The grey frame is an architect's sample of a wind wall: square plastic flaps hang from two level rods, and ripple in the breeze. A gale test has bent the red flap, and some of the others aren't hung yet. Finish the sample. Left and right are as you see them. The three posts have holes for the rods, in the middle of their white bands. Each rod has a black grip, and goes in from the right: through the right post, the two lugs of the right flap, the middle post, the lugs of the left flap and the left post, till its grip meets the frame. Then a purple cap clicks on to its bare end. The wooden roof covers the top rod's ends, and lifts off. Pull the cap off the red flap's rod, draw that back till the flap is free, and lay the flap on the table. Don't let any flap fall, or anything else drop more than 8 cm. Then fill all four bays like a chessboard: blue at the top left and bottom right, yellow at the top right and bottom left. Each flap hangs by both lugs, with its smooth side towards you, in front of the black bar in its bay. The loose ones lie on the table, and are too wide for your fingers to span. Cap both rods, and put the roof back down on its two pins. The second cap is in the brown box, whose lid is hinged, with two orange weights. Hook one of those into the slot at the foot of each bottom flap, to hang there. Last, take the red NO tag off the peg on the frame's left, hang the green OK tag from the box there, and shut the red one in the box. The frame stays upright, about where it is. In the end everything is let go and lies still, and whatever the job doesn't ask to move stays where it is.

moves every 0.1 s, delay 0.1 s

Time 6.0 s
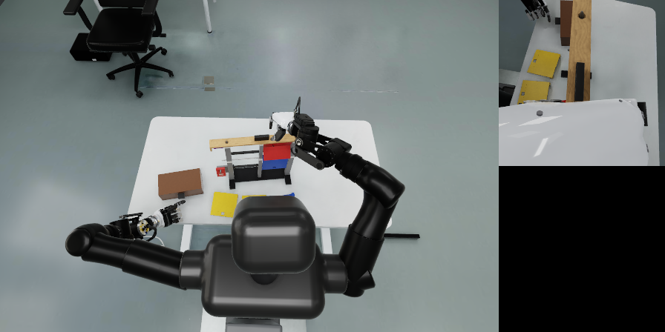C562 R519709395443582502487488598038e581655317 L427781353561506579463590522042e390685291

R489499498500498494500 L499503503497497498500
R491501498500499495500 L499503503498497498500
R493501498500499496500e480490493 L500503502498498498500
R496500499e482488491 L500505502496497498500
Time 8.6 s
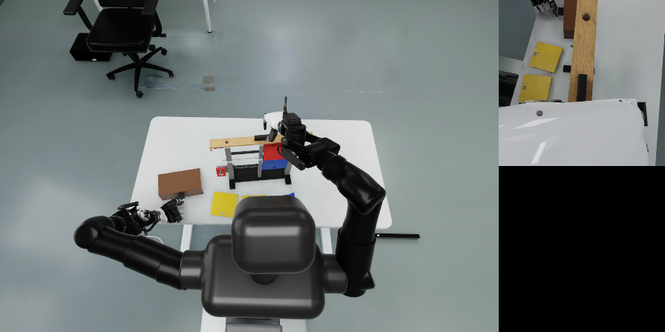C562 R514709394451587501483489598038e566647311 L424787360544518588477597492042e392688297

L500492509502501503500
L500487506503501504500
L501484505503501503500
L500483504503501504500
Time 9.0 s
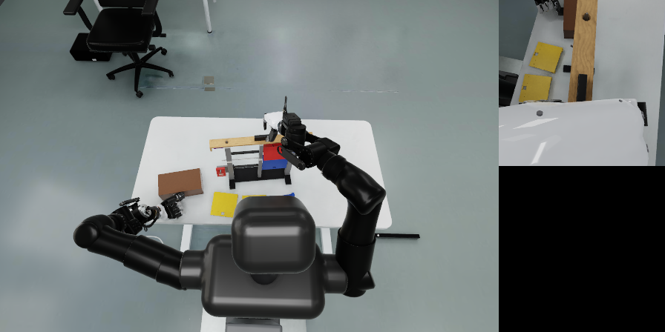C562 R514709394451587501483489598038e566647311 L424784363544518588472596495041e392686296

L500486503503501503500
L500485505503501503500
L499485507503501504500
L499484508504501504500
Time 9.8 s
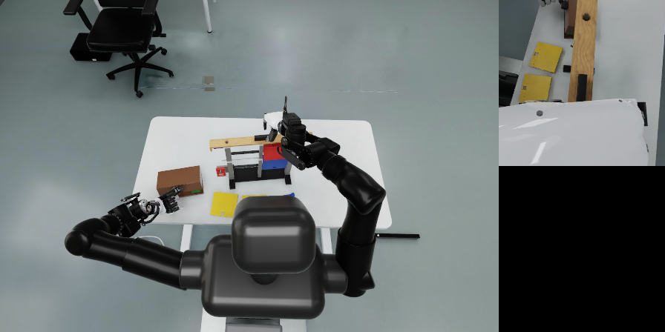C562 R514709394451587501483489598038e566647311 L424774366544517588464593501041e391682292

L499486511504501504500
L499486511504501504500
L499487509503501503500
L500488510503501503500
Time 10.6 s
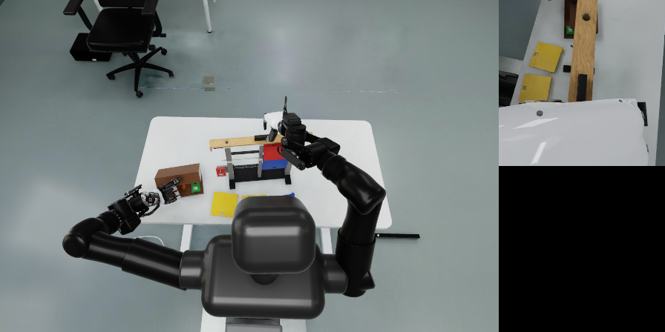C562 R514709394451587501483489598038e566647311 L422766374546515588454588509041e391680291

L499492512503501503500
L499492514503501504500
L499492515503501505500
L499492515503501504500
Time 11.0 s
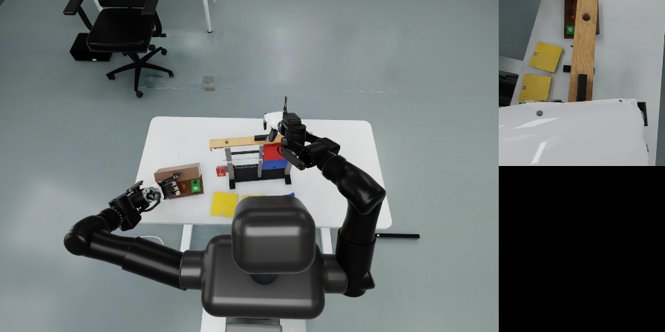C562 R514709394451587501483489598038e566647311 L422763378546514588450586512041e392680293

L500493513503501503500
L499495513503501504500
L499496515503502504500
L499496516503502504500
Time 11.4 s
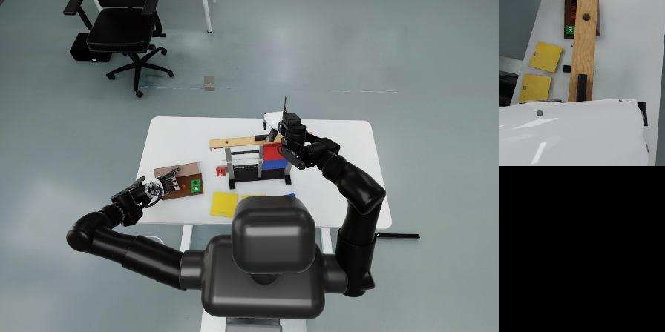C562 R514709394451587501483489598038e566647311 L421761384547513588446582516041e393680296

L499496516503501504500
L499497513503501504500
L499498514503501504500
L499499515503501504500
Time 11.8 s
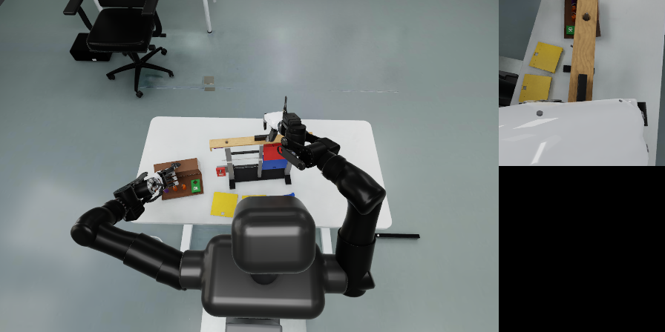C562 R514709394451587501483489598038e566647311 L420761389547513587442579520041e394681299

L499500516503501504500
L499501515503501504500
L499501512503501503500
L499502512503502503500
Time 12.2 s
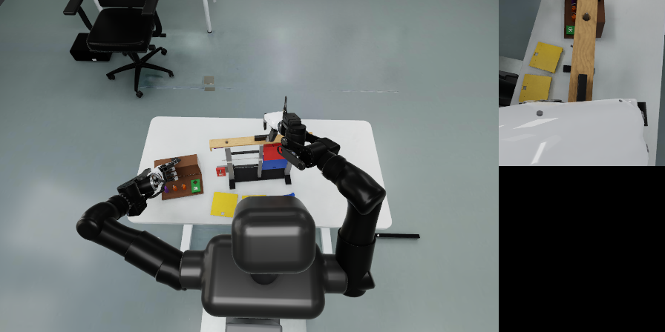C562 R514709394451587501483489598038e566647311 L420761395547511587438575524041e396682303

L499504513502502504500
L499505514502501504500
L499505512502501504500
L499505511502501504500
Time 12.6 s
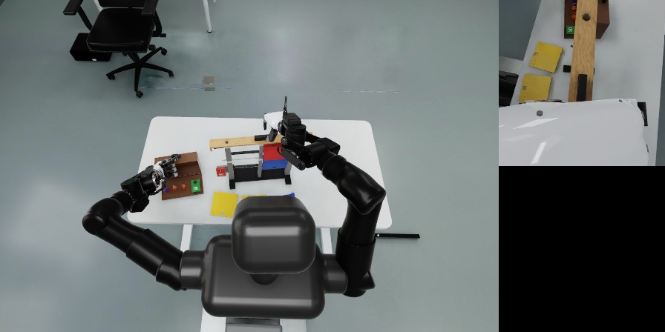C562 R514709394451587501483489598038e566647311 L419762400548511587435571527041e397684307

L500503507
L501498497
L501493491
L501490489
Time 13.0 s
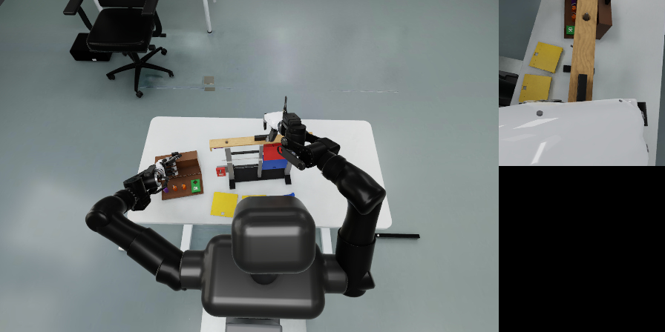C562 R514709394451587501483489598038e566647311 L419762401549511587434570528041e398684308

L500489489
L500489489
L500489489
L500491491
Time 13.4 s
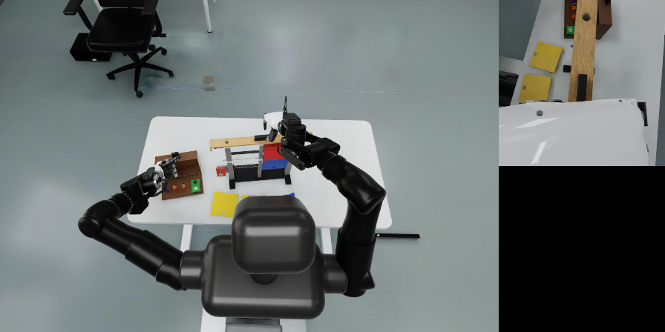C562 R514709394451587501483489598038e566647311 L420758396549511587434570528041e396682303

L499495495
L498498498
hold
hold
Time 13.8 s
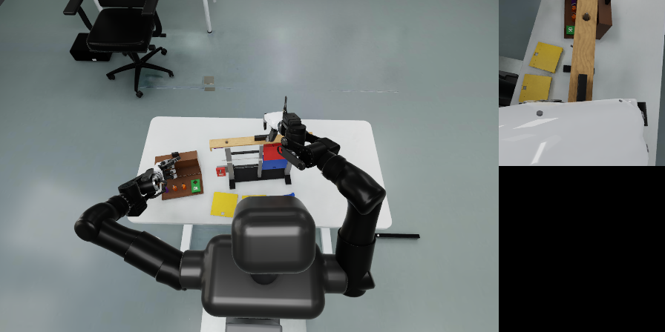C562 R514709394451587501483489598038e565647311 L420756395548511587434569528041e395681302

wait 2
R495506500
R491513500
R490518499
R491518499
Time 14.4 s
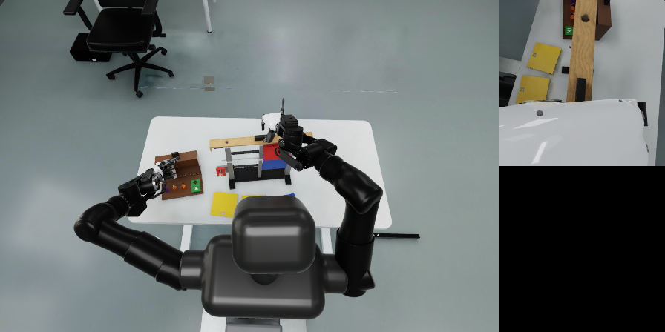C562 R512712394450587502483489598038e564648312 L420756395549511587434569528041e395680301

R495511500499500500463
R499505499499500500463
R500501500500500500492
R500501500500500500493
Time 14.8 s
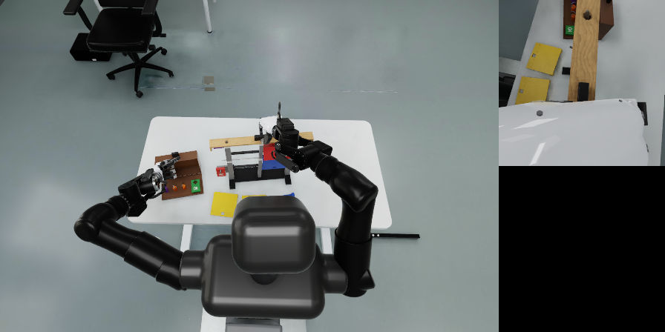C562 R510716394451587501483489598012e563649313 L420756395549511587434569528041e395680301

R500500500500500500493
R500500500500500500493
R500492500
R500483500
R500466501
R500455502
R500468503
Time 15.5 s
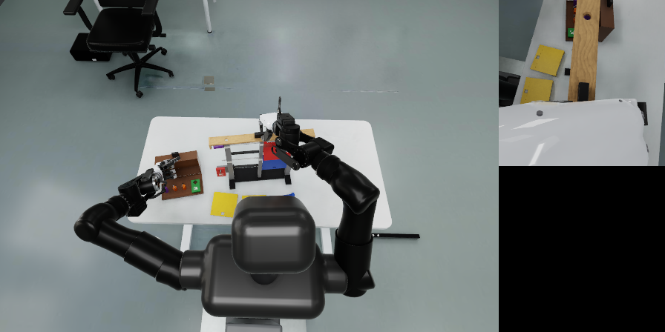C562 R510708393451587500483491598012e563648311 L420756395549511587434569528041e395680301

R500487502
hold
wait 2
R510501509500502502493e506503505
R536509531500505505493e519513516
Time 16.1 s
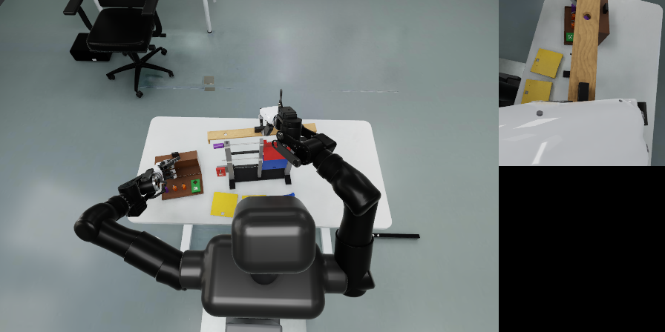C562 R511702395450587501484489598012e565649312 L420756395549511587434569528041e395680301

R575525554499510508493e535526527
R611544561498515508493e547537530
R629559549497517504493e550543525
R621561529496516501493e544540517
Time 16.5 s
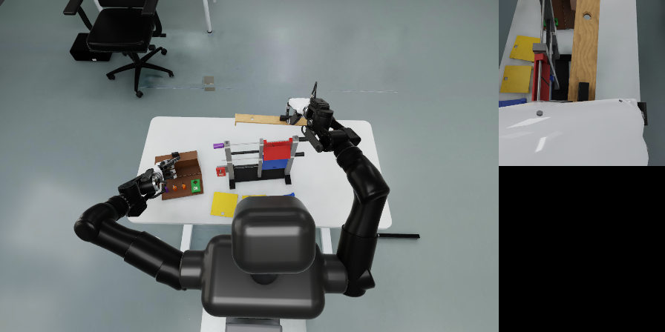C562 R548716417444582509500489599012e577658320 L420756395549511587434569528041e395680301

R584546512496511500493e529528509
R537522503498505500493e513513503
R508506501
R500500501
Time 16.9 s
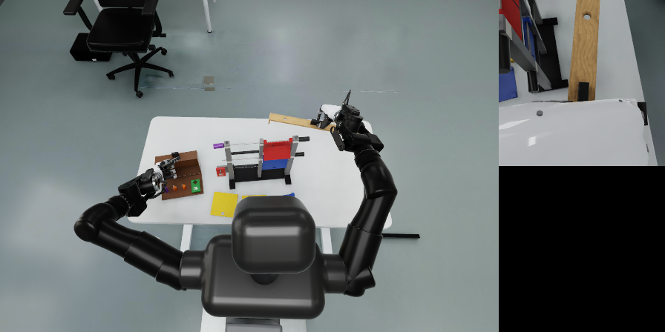C562 R569727420445583512510492599012e586666323 L420756395549511587434569528041e395680301

R501500500
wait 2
R501507503e499505503
R501526508501501497493e497517509
R499553513500502495493e494533517
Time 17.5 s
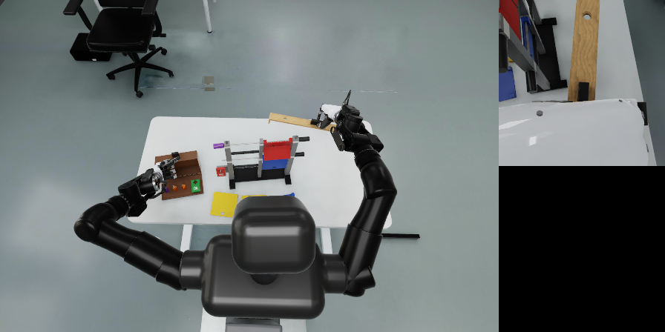C562 R569729421446583513510491599012e586669324 L420756395549511587434569528041e395680301

R496578511499502495493e491548521
R495593506499503496493e490558519
R494598497498503497493e491562514
R494591490498503498493e491559507
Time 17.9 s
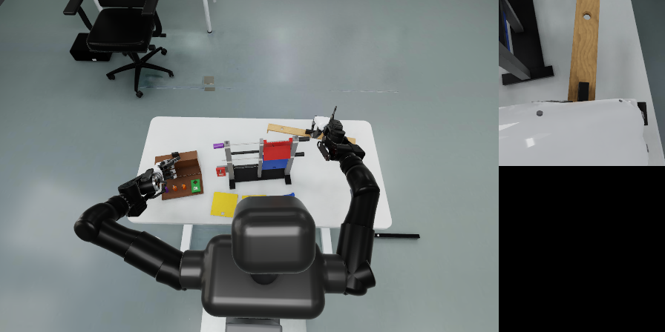C562 R568762426452586517514488598012e583688331 L420756395549511587434569528041e395680301

R495575486498504499493e493549502
R496549488e495532499
R498522494e498514499
R500506499
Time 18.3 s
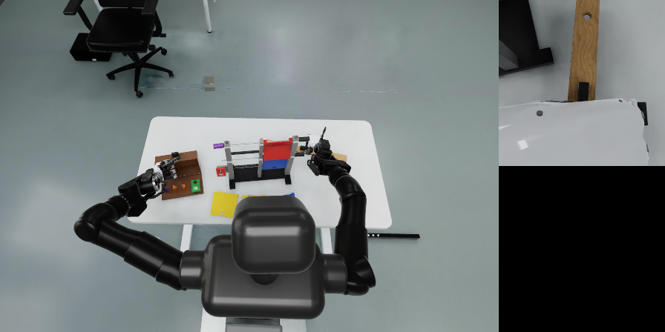C562 R567782422454587517517490598012e581703332 L420756395549511587434569528041e395680301

hold
hold
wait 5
R500509500
R500518500
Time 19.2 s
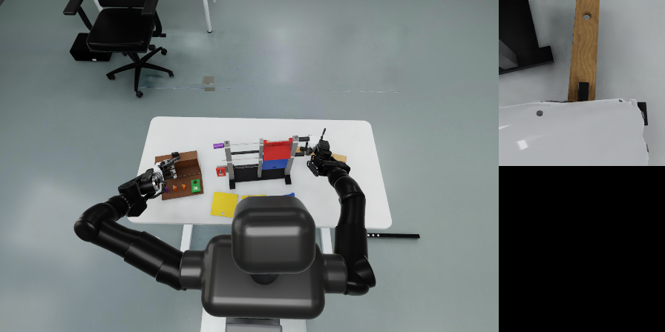C562 R567783422454587517517490598012e580704332 L420756395549511587434569528041e395680301

R499519498
R499514497
R500506499
R500503499
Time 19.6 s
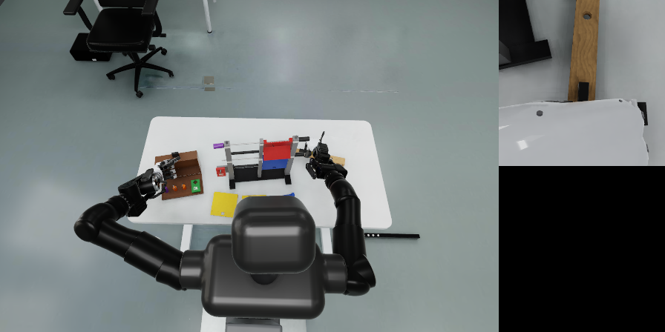C562 R567788422454587517517489598012e578709332 L420756395549511587434569528041e395680301

R500501500500500500530
R500501499500500500530
R500501499500500500519
R500501499500500500505
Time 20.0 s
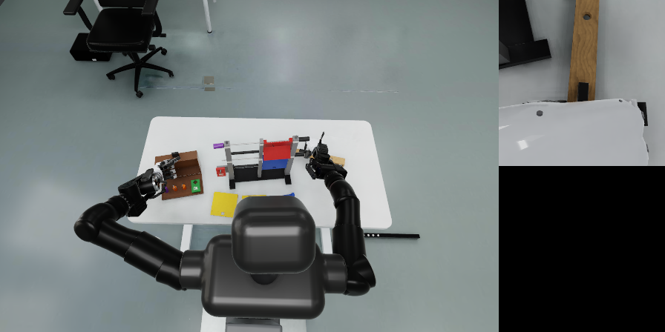C562 R567789422454587518517489598029e578710331 L420756395549511587434569528041e395680301

hold
hold
hold
R506491497
R511481496
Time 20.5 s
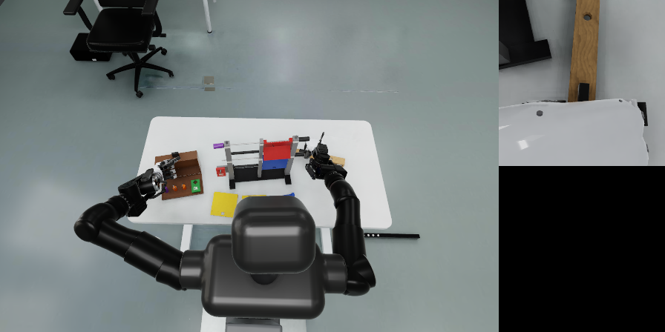C562 R567788421453587517517490598031e579707331 L420756395549511587434569528041e395680301

R512469499
R510465500
R505477501
R503490501
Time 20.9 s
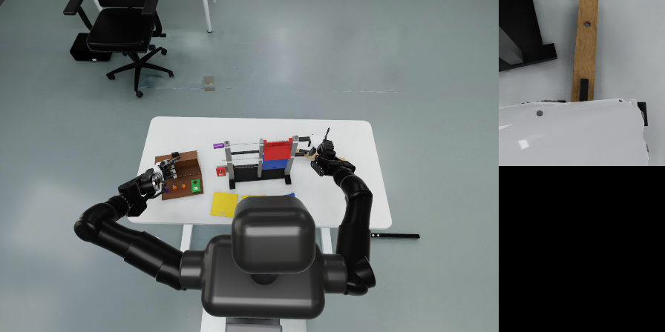C562 R570778421453587518517489598031e585699331 L420756395549511587434569528041e395680301

hold
hold
hold
hold
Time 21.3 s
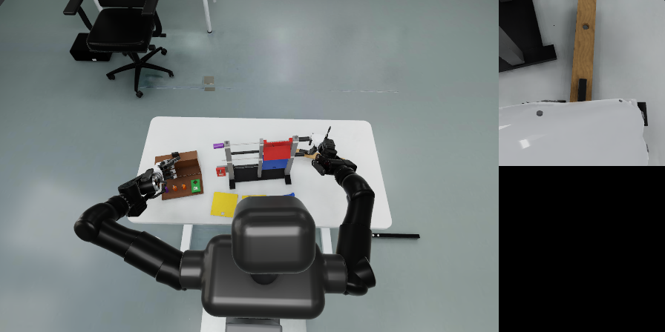C562 R570777421453587518517489598031e585698331 L420756395549511587434569528041e395680302

L506497503501503500500e501499502
L522487511503511502500e505496508
L542473520505520505500e511491515
L558460524506529509500e517484521
L564452522506534514500e523477523
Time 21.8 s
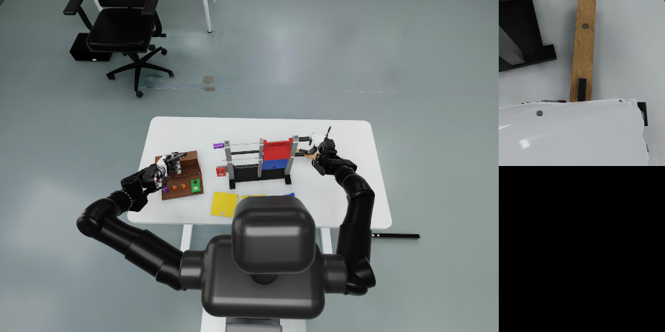C562 R570777421454587518517489598031e585697331 L431751399565512575437565544041e398678305

L560448517506536521500e529470521
L549446512506535528500e532465517
L532445509507530533500e534463511
L515446508507524535500e534463504
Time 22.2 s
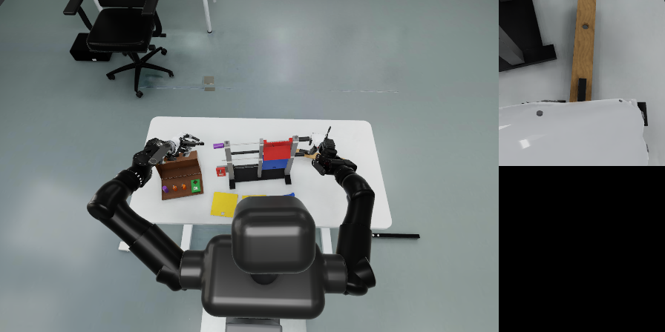C562 R570777421454587518517489598031e585697331 L451731404584542534450538577041e410665312

L502448507506517533500e531467500
L497453507506511527500e525474497
L497468505505506516500e515484497
L500485502502502506500e507493498
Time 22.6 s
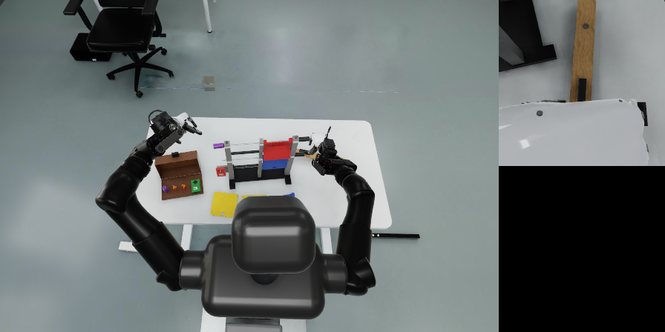C562 R570777421454587518517489598031e585697331 L449716406569568524453516587041e418655313

L501496500
hold
hold
hold
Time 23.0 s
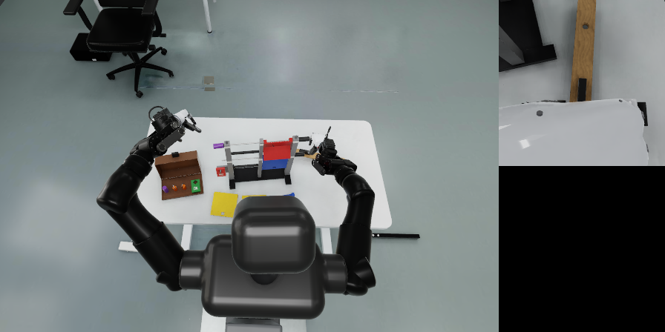C562 R570777421454587518517489598031e585697331 L449714406567570524454514587041e423652312

hold
L518502491499509509500e511493501
L547506469496528528500e535479500
L559510451494541544500e555469495
L543505458496533539500e550473491
L518501479499515519500e526487494
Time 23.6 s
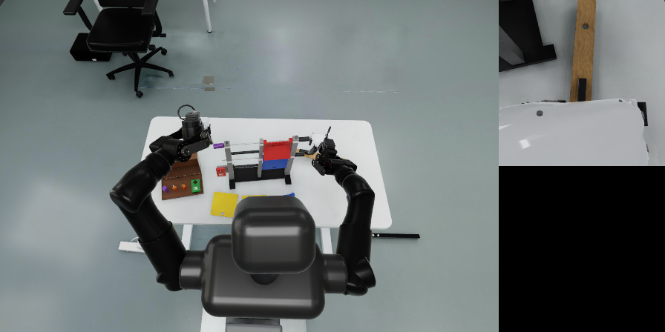C562 R570777421454587518517489598031e585697331 L464717394537593499485508599041e432647312

L504499495501504505500
hold
hold
hold
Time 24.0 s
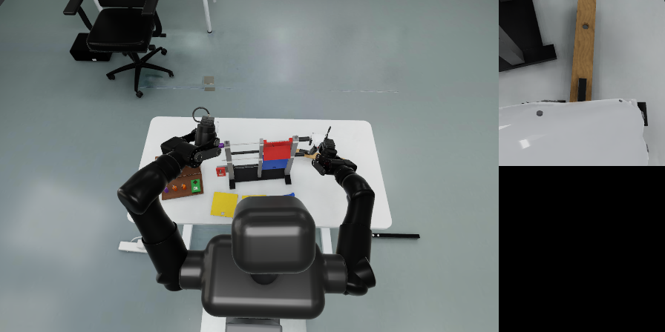C562 R570777421454587518517489598031e586696331 L467716390527596496492506600041e438644310

hold
R500479493499499499500
R500457486499498498500
R501442487501497498500
R501442487501497498500
R501443486501497498500
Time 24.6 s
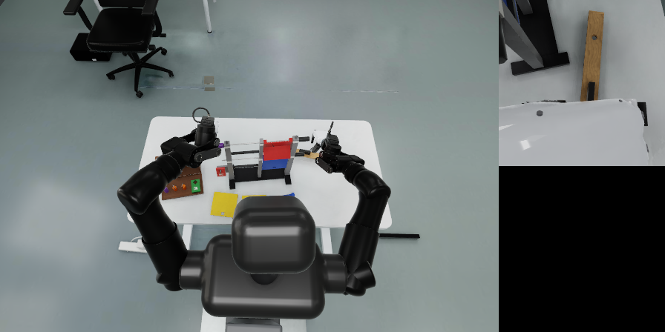C562 R570762415456588514514491599031e591683327 L467717390527596496492506600041e438644310

R500442486501497498500
R500443485501497498500
R500443485501497499500
R500443485500497499500
